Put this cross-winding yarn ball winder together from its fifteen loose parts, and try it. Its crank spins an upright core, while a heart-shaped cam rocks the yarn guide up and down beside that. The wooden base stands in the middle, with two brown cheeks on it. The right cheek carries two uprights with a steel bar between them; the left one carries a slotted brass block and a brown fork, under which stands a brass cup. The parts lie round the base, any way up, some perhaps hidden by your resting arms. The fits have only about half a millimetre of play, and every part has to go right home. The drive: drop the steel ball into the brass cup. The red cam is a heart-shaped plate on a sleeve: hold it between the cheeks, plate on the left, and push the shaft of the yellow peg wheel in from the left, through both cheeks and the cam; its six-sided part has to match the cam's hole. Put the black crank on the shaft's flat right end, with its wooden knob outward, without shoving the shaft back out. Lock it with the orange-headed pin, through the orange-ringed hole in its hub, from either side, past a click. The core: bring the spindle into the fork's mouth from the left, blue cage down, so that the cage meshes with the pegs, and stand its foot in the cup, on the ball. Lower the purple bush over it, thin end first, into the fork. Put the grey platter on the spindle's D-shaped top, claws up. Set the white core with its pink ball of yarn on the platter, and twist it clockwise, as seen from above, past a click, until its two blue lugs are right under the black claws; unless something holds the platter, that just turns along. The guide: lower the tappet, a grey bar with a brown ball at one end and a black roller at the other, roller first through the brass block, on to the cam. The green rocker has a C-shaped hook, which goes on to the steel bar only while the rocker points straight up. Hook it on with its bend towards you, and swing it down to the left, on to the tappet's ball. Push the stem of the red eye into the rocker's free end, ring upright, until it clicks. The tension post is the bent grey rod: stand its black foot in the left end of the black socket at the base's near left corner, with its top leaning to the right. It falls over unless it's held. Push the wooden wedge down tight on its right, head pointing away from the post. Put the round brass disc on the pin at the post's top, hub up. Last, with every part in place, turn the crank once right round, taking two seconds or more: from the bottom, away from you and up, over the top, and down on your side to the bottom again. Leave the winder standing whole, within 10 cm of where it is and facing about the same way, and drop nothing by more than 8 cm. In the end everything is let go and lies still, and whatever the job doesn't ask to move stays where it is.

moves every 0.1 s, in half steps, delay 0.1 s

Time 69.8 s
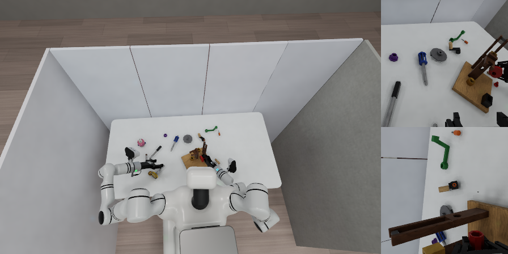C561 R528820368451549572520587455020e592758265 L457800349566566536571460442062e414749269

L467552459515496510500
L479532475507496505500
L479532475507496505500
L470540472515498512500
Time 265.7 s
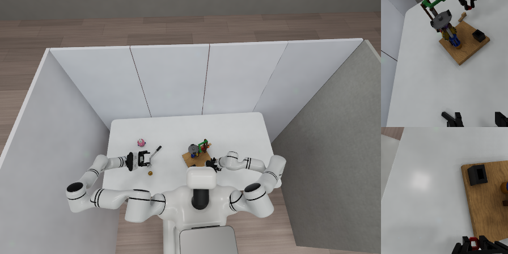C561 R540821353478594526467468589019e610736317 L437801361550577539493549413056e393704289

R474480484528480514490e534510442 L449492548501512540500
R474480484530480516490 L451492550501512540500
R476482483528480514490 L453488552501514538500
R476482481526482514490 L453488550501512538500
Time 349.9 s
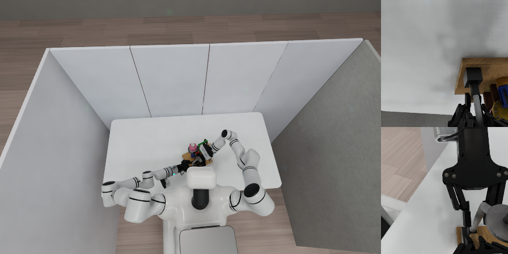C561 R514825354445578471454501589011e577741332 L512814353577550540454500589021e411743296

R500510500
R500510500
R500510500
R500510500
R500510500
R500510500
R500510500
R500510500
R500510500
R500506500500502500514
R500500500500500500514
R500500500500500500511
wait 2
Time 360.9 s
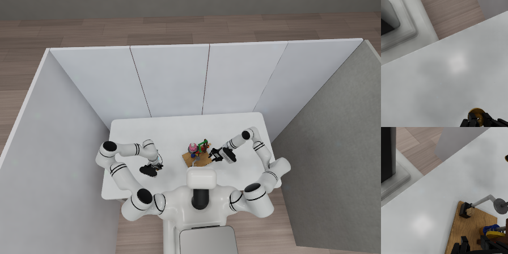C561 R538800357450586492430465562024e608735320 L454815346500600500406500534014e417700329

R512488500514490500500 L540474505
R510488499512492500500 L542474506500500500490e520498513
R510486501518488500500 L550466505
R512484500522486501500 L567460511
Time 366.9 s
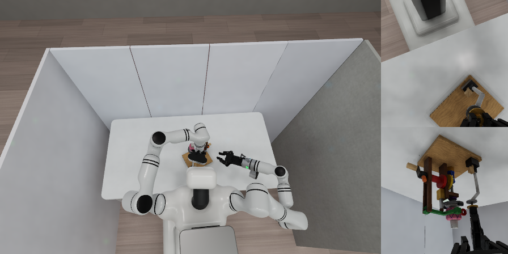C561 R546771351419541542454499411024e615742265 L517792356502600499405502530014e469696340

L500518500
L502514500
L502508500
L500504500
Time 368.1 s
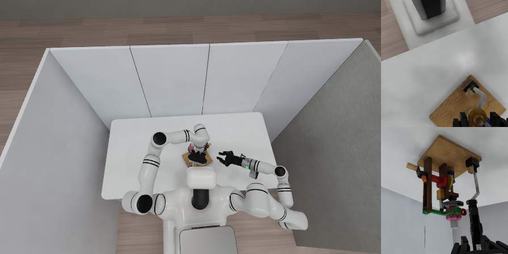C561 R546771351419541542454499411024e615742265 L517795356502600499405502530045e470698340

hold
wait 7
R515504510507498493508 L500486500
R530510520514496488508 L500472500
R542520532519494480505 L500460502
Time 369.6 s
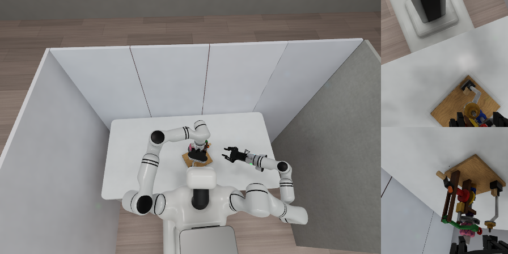C561 R556778360425549544465527410031e616742271 L517785356501600499405502530050e469693340

R503550539526492475500 L501486504
R489554537523492477500
R479554536523490477500
R483532520514494488500
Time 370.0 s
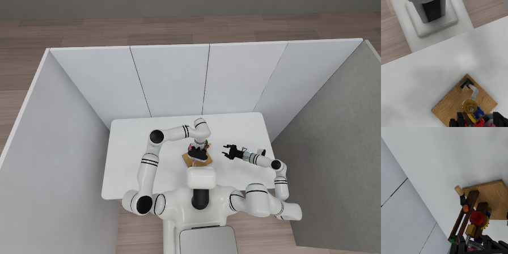C561 R557789368432554549478549416031e613747275 L517782356502600499405502530050e469690340

R481532520514494488500
R482552530521492479500
R479536517514494488500
R481536520514494488500
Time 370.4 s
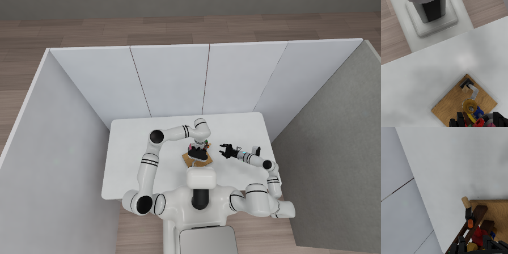C561 R554797373435555553490562422031e608751277 L517782356502600499405502530050e469690340

R482552530521492479500
R481536520512494487500
R479536519514494488500
R482548530521492479500
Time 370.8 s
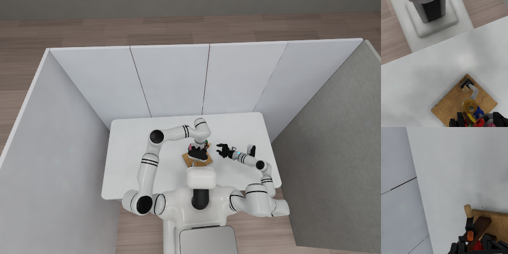C561 R551805378439556556502571430031e604754278 L517782356502600499405502530050e469690340

R479540517512494487500
R484530516512496489500
R489532519512496487500
R486530514510496489500
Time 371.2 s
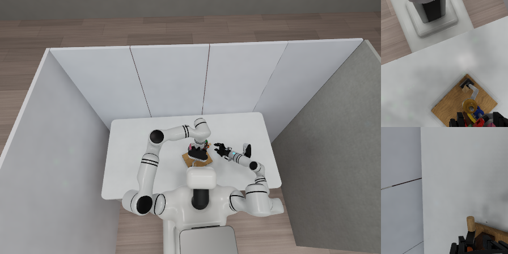C561 R548813383443557560513578439031e599757280 L517782356502600499405502530050e469690340

R490524513509496491500
R491518507507498495500
R495514507505498495500
R495514507505498495500e507498509
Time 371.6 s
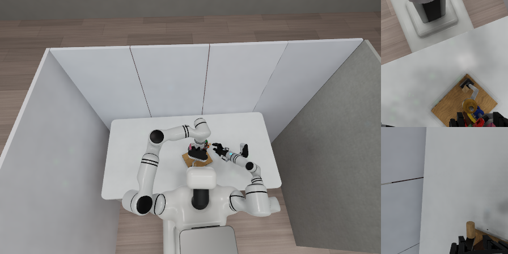C561 R546817385445556562519581444031e596759281 L517782357502600499405502530050e469690340

R495514507505498495500e507496509
R497516504505498495500
R497514506505498495500
R495512505
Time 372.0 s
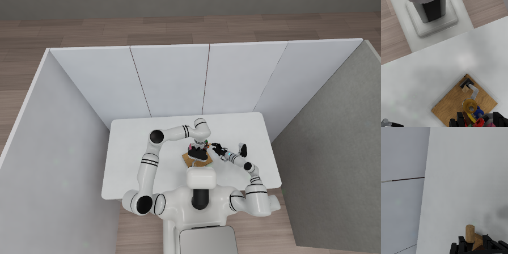C561 R545820387446556563523582448031e596759283 L517782357502600499405502530050e469690340

R496506503
hold
hold
hold
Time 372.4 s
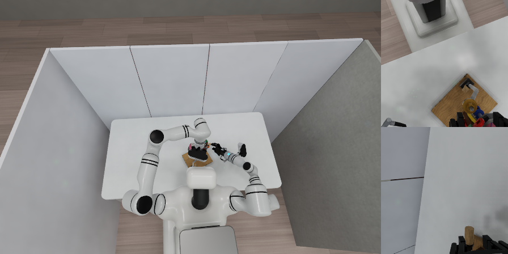C561 R545821387447556563524582448031e595759284 L517782357502600499405502530050e469690340

R488510511502500498500
R481518520
R479520519
R490512511e505496521
R495508509e509494519
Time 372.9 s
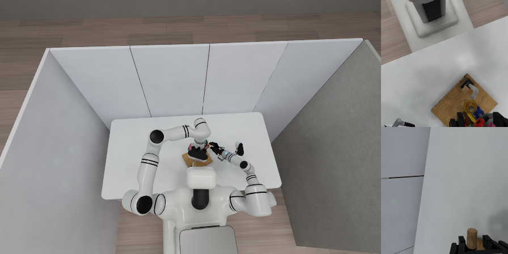C561 R541824391447555564524583449031e593760287 L517782357502600499405502530050e469690340

R497512510
R494512511
R495508507
R497506508
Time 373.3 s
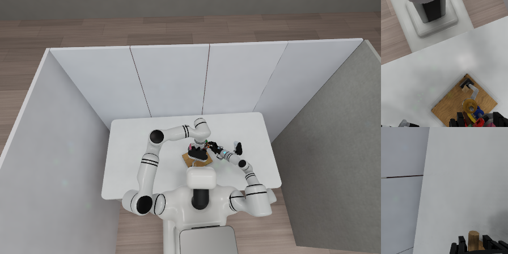C561 R540826393447556564525582449031e594759291 L517782357502600499405502530050e469690340

R497506510e506496517
R494506511e506494519
R497508506
R502506502
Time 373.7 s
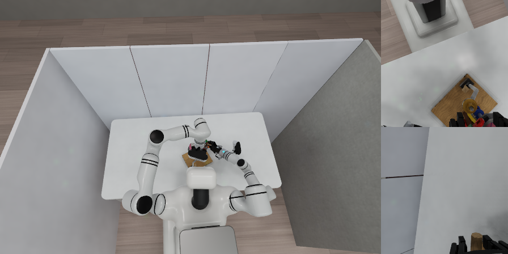C561 R539827394447555564525582449031e594759293 L517782357502600499405502530050e469690340

R502502500
R500500502500500500478
R500498502500500500478
R502500500500500500487
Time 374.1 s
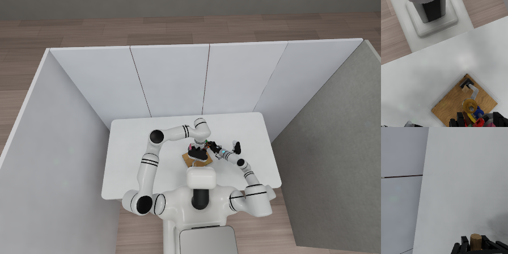C561 R539827394447556564525582449017e594759293 L517782357502600499405502530050e469690340

R502500500500500500493
R502500500500500500493
R502500500500500500493
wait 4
R505504493
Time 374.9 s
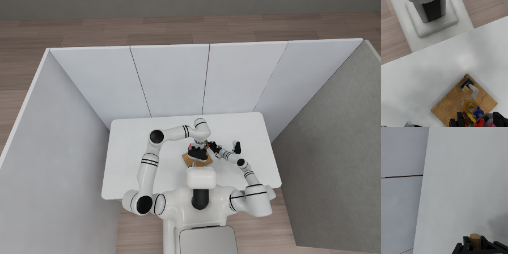C561 R539827395447556564525582449017e594759293 L517782357502600499405502530050e469690340

R508506485
R508506483
R503502492
R501500492
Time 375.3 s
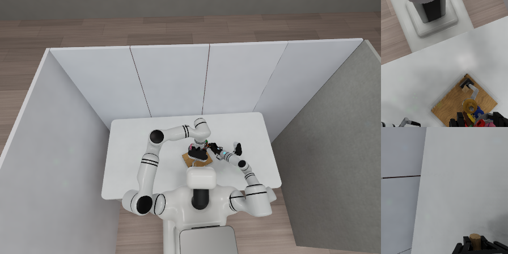C561 R540828392447556564525582449017e594759291 L517782357502600499405502530050e469690340

R504500488e515494494
R504500484e517492492
R506500487
R501498492
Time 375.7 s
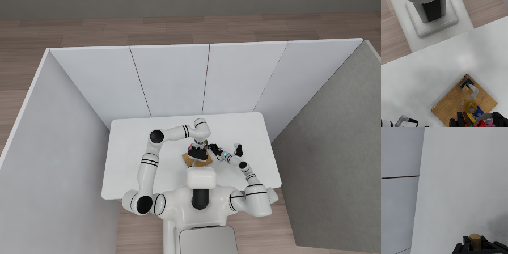C561 R541828390447556564525582449017e596758290 L517782357502600499405502530050e469690340

R499500496
hold
hold
hold
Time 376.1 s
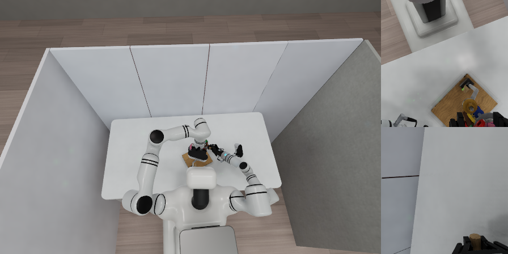C561 R541828390447556564525582449017e596758289 L517782357502600499405502530050e469690340

R493500509
R487500522
R482494528
R484488528
R485480524
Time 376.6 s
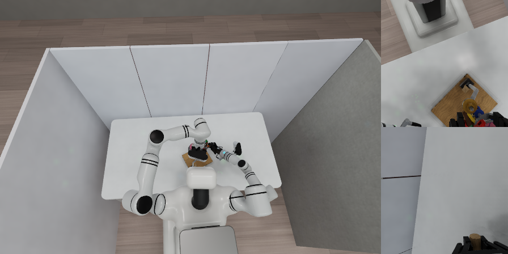C561 R539827394447556564525582449017e596758294 L517781357502600499405502530050e469690340

R489476523
R489470519
R492464515e522484517
R495464505e525484509
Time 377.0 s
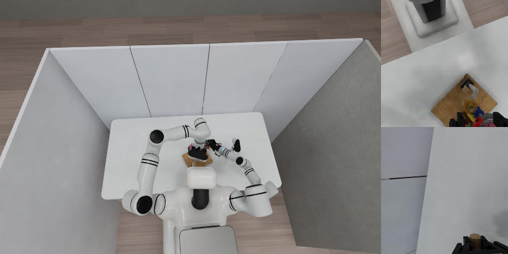C561 R538823397447556564524582448017e597756297 L517781357502600499405502530050e469690340

R498466500
R501468492
R504470486
R509474481
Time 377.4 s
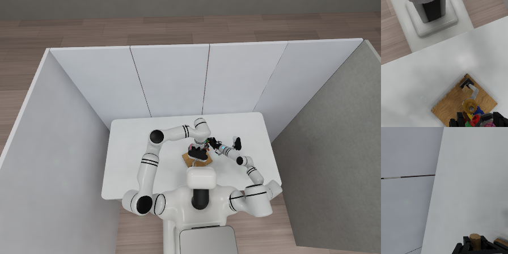C561 R538816397447556564525582449017e602754296 L517781357502600499405502530050e469690340

R511478477
R514486474
R514492472
R516500470
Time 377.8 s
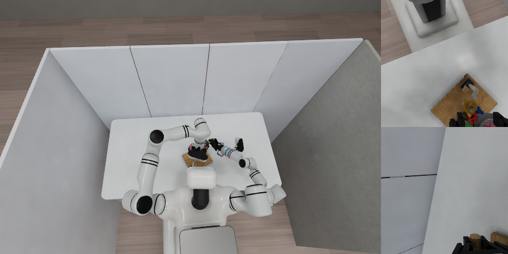C561 R540812392447555564525583449017e604753290 L517781357502600499405502530050e469690340

R514506470
R514514472
R512520473
R511528477
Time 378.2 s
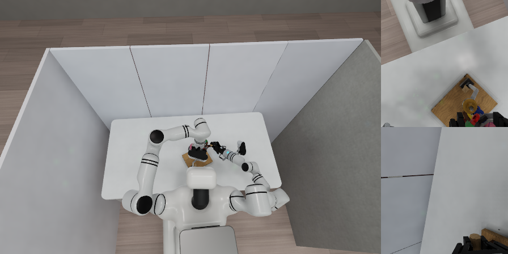C561 R543813387447555564525583450017e606753286 L517781357502600499405502530050e469690340

R509534479
R506540485
R504546486
R499542496
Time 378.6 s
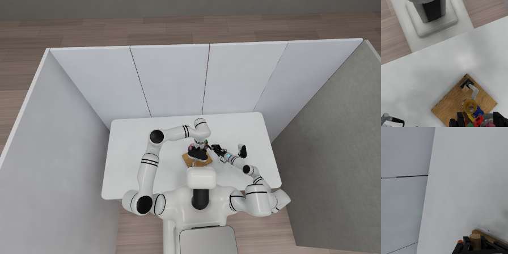C561 R544820384447555564525583450017e606753285 L517781357502600499405502530050e469690340

R495534505
R490530511
R490528517
R487520520
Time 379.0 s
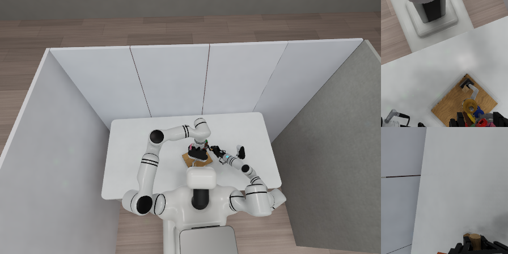C561 R543825386447555564525583450017e603755287 L517781357502600499405502530050e469690340

R487514518
R490508517
R495504509
R495500509
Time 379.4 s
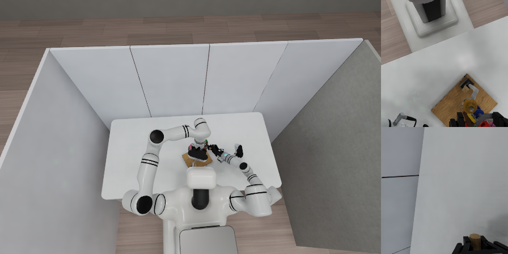C561 R541828389447556564525582449017e599757290 L517781357502600499405502530050e469690340

R494500513
R492500515
R492498515
R494498513
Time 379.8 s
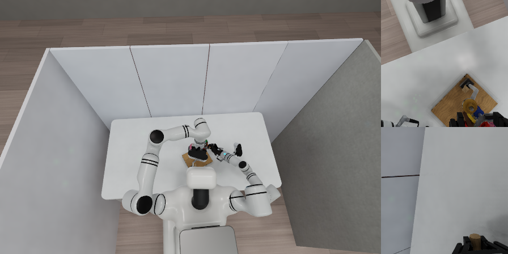C561 R540828391447556564525582449017e599757292 L517781357502600499405502530050e469690340

R497498508
R497498504
hold
hold
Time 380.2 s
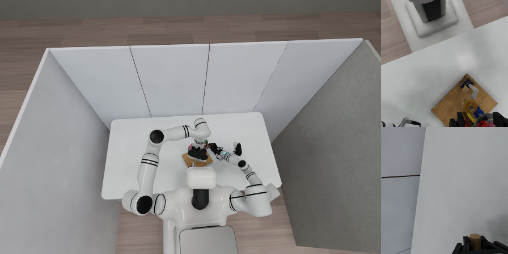C561 R540828392447556564525582449017e598757293 L517781357502600499405502530050e469690340

hold
hold
hold
R500500502500500500516
R500500500500500500516
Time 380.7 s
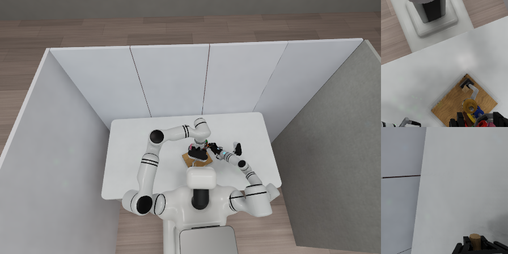C561 R540828393447556564525582449020e598757294 L517781357502600499405502530050e469690340

R500500500500500500512
hold
hold
hold
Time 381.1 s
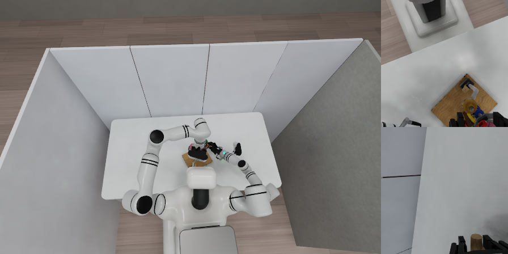C561 R540828393447556564525582449032e598757293 L517781357502600499405502530050e469690340

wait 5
R507494491
R514488484
R519486480
R517484480
R522476471
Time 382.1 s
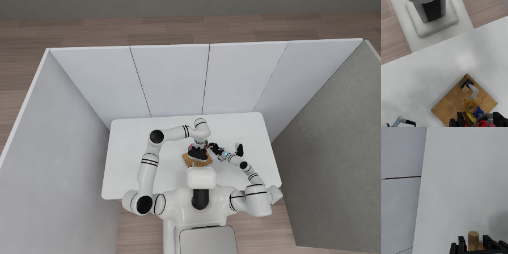C561 R542826390447556564525582449032e602755290 L517781357502600499405502530050e469690340

R529468462
R531468462
R527472465
R513486478
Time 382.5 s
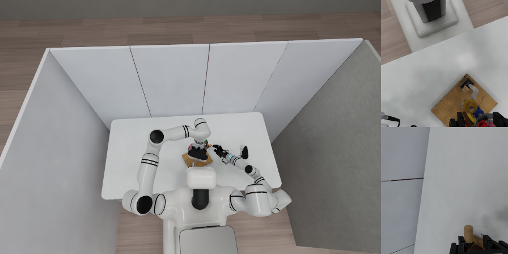C561 R548820383447555564525583449032e608751284 L517781357502600499405502530050e469690340

R503496490
R499500496
R499502496
R499502496
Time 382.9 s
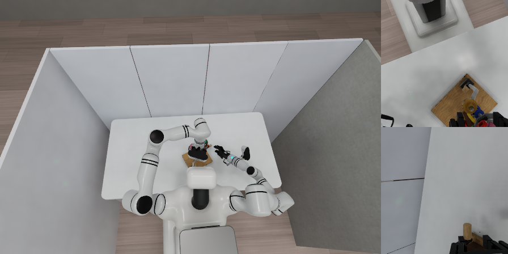C561 R549818382447555564525583449032e610750282 L517781357502600499405502530050e469690340

hold
hold
hold
hold
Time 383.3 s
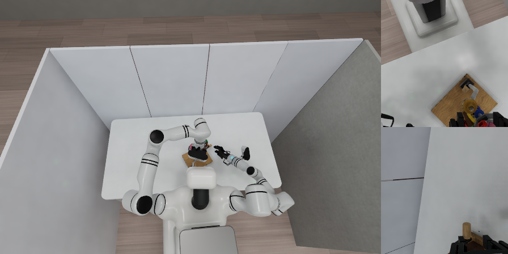C561 R549818381447555564525582449032e610750282 L517781357502600499405502530050e469690340

hold
hold
hold
hold
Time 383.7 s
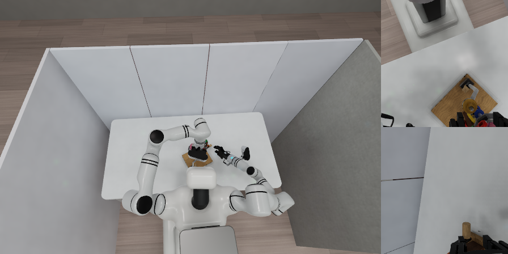C561 R549818381447556564525582449032e610750282 L517781357502600499405502530050e469690340

hold
hold
hold
hold
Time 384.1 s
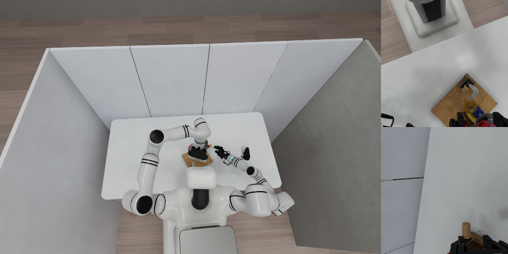C561 R549818381447556564525582449032e610750282 L517781357502600499405502530050e469690340

done
